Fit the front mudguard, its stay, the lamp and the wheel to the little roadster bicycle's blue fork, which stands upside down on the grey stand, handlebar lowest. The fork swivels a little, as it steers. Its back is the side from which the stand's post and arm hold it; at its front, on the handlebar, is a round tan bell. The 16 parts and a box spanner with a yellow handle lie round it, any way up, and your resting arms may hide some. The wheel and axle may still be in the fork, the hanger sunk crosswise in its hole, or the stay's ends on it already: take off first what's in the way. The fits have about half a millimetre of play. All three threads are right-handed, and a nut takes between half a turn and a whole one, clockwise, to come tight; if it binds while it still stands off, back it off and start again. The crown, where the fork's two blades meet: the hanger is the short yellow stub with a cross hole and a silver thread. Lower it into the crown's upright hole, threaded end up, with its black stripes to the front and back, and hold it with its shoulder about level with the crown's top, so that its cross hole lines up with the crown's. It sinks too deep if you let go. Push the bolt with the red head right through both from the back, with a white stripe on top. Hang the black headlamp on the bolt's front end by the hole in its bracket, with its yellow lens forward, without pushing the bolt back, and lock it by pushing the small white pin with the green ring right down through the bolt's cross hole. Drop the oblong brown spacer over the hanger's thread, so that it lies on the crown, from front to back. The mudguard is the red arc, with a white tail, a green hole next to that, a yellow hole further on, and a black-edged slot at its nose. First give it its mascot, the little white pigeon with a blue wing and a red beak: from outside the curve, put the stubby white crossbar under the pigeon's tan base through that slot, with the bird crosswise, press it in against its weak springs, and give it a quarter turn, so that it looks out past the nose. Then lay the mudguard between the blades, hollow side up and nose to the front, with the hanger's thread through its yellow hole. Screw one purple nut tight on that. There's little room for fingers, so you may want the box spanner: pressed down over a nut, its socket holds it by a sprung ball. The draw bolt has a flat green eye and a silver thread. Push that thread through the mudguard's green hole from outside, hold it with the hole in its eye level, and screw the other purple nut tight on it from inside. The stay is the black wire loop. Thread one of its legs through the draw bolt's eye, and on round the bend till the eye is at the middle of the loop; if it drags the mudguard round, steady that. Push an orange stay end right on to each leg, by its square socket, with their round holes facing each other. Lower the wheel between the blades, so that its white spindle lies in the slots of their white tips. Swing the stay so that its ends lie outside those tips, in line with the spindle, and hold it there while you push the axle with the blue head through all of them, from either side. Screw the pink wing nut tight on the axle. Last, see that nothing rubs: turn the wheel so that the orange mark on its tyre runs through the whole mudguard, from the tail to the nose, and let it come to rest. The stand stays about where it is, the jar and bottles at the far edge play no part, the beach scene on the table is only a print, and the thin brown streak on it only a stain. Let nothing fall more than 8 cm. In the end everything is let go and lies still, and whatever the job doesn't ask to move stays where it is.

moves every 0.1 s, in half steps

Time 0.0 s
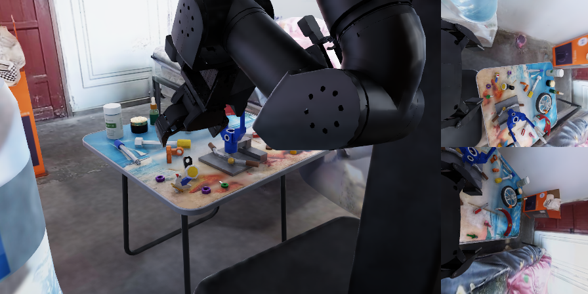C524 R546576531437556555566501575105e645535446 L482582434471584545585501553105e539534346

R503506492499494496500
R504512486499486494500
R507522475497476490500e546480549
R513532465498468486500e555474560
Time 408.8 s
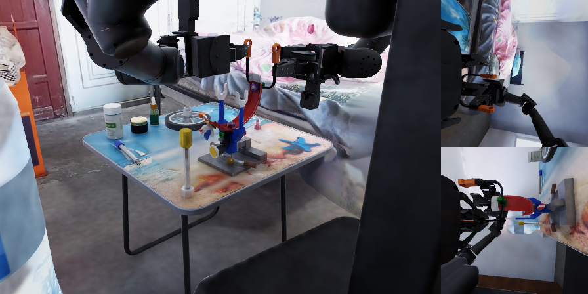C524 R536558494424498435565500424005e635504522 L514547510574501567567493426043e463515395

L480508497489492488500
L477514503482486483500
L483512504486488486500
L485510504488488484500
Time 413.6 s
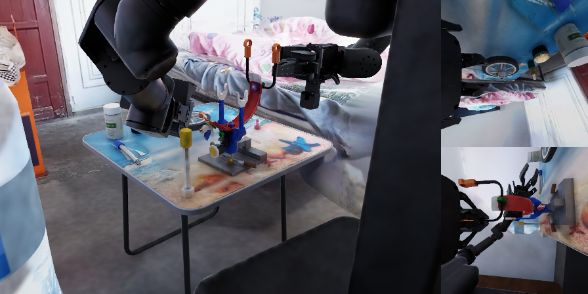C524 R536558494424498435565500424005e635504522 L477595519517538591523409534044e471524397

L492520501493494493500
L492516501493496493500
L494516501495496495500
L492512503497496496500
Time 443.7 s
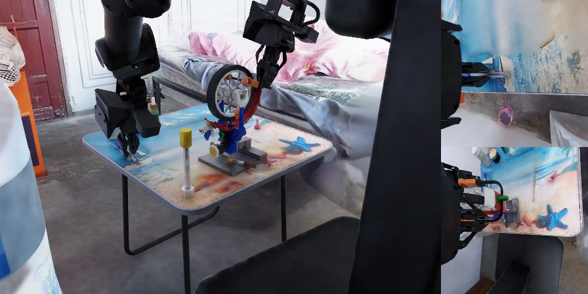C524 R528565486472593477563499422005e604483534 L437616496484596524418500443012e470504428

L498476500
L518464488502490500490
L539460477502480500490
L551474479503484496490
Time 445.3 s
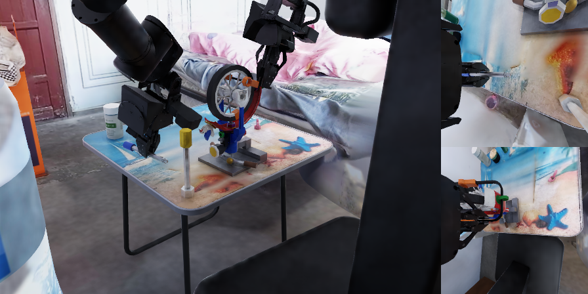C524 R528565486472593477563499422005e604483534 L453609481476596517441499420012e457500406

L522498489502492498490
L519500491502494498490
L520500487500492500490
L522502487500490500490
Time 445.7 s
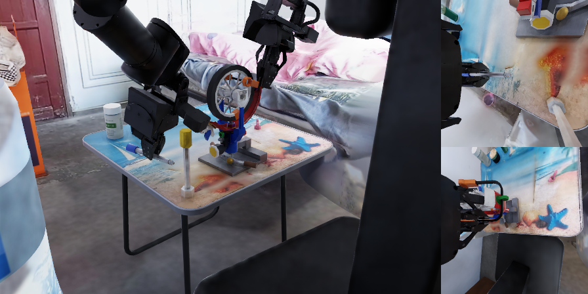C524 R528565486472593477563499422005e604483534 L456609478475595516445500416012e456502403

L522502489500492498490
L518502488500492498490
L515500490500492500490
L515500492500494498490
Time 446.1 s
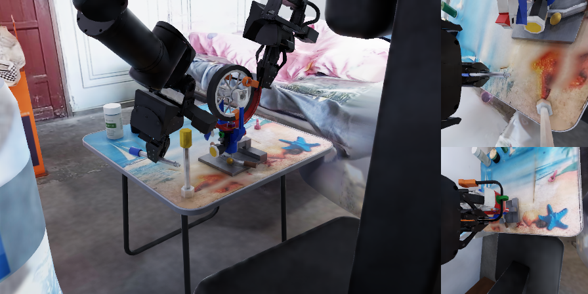C524 R528565486472593477563499422005e604483534 L459610475474596514450499413012e457503401

L515500494502494498490
L509500495
L508504499
L502506500e501498510
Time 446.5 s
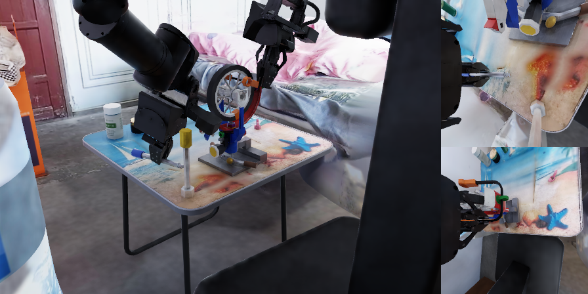C524 R528565486472593477563499422005e604483534 L461611474475596514452501412012e457504400

L500508502
L498508502
L498506502
L500508500
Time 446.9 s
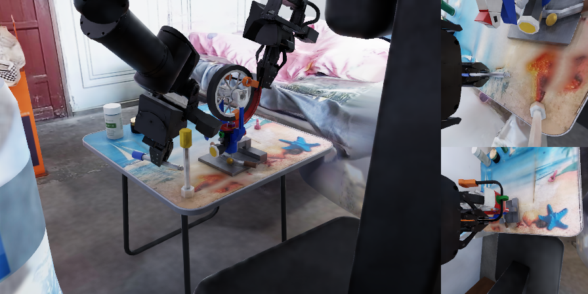C524 R528565486472593477563499422005e604483534 L461612474474596515452501412012e457504402

L500508500
L500508502
L500506502
L500506500
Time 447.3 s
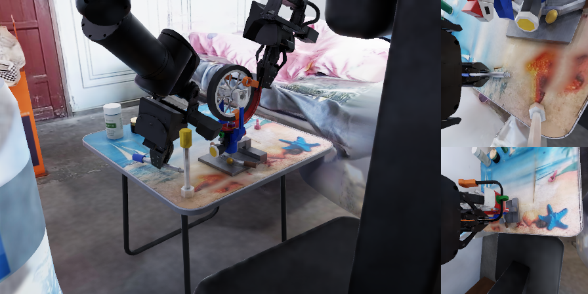C524 R528565486472593477563499422005e604483534 L461614474475596514452500412012e458505402

L500506500
L500508502
L500508502
L498506502
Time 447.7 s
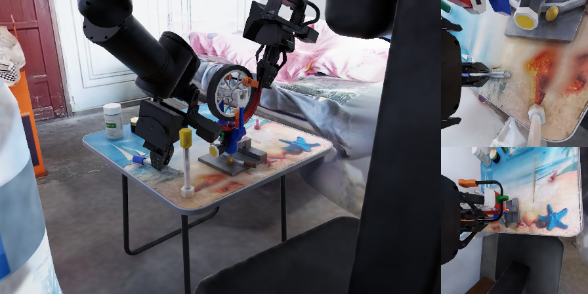C524 R528565486472593477563499422005e604483534 L461615474475596514452501412012e458505403

L498504500
L500504500
L502504500
hold
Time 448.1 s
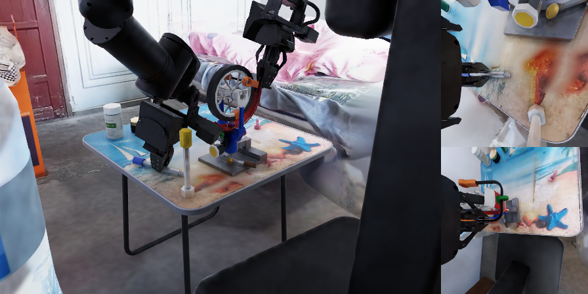C524 R528565486472593477563499422005e604483534 L461616474474596514452500412012e458506403

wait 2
L500500502500500500514
L500500502500500500514
L500500500500500500512
hold
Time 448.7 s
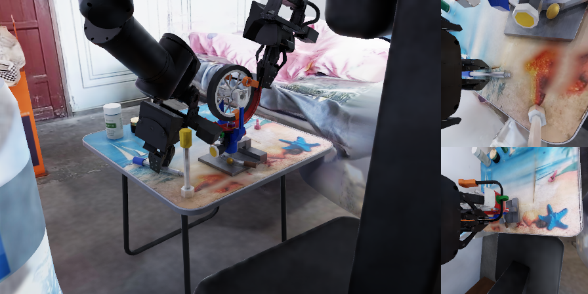C524 R528565486472593477563499422005e604483534 L461616474474596514452500412024e458506403

hold
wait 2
L504480499
L509462495
L512450500
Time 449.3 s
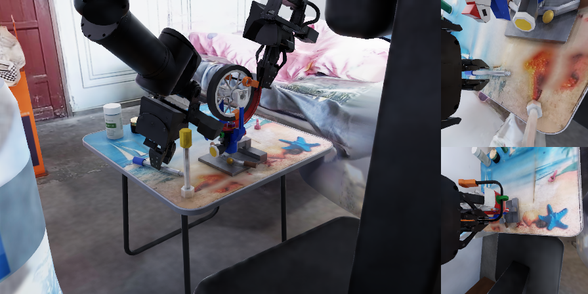C524 R528565486472593477563499422005e604483534 L462612473474596514452500412024e457504401

L514446500
L510466503
L503486504
L499496504
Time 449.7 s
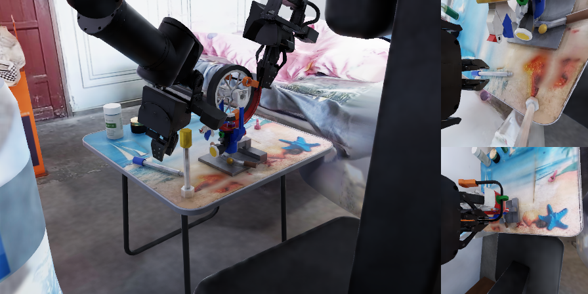C524 R528565486472593477563499422005e604483534 L464607472475596514452500412024e455502399

L499496504
L498496502
L498496502
L499496504
L499498504
L499498504
L499496504
L497496504
L497498504
L497498504
L500498502
L500498502
L500496502
hold
hold
L497498504
L497498504
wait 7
L489500505500500500509
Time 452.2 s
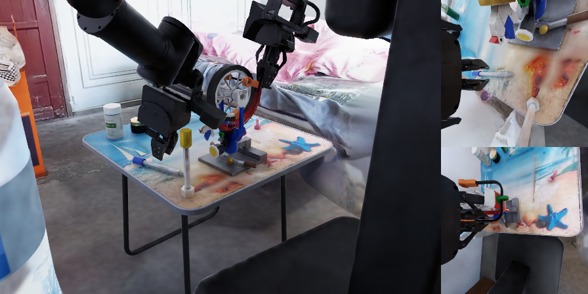C524 R528565486472593477563499422005e604483534 L464607473474596514452500412024e455502399

L480502511500500500509
L472502514500498500507
L472502514
L472500514
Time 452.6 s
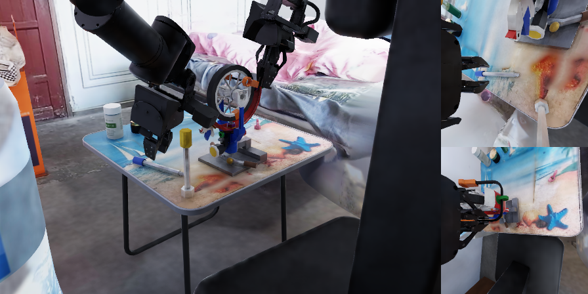C524 R528565486472593477563499422005e604483534 L460607475475596514453500412033e456501401

L476500513
L478502511
L487502506
L487500506
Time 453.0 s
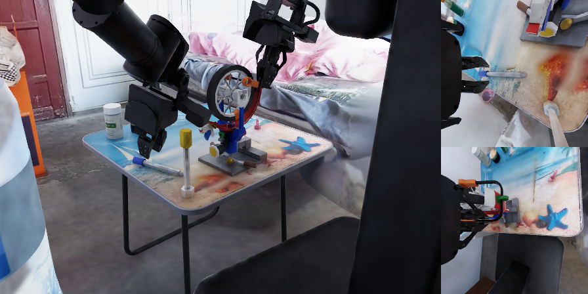C524 R528565486472593477563499422005e604483534 L455607477475596514453500412033e456501403

L487500506
L485500508
L487502508
L487502506
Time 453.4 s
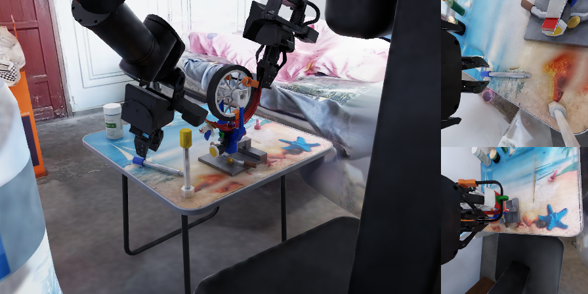C524 R528565486472593477563499422005e604483534 L453608479475596514453500412033e456500404

L487500504
L489500505e500492512
L491500507498502500500e500492514
L490502503
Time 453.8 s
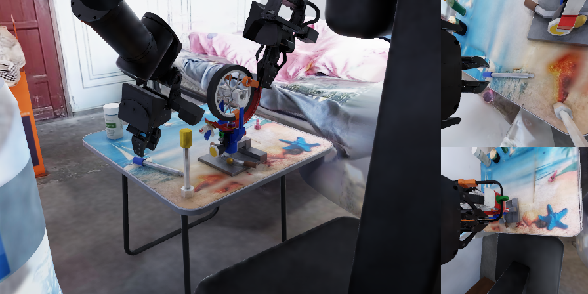C524 R528565486472593477563499422005e604483534 L451607480475596514452500412033e456499406

L490502501
L494502503
L494502503
L494500503
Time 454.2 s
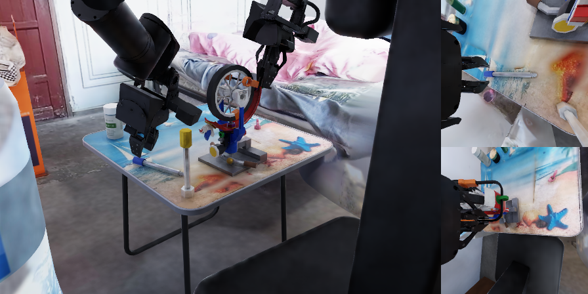C524 R528565486472593477563499422005e604483534 L450608480475596513452500412033e456499407

L492500503
L493500505
L493500505
L493500505
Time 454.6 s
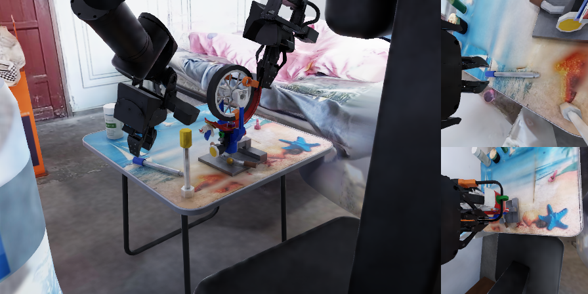C524 R528565486472593477563499422005e604483534 L448608481475596513452499412033e457499408

L492502503
L494502503
hold
hold
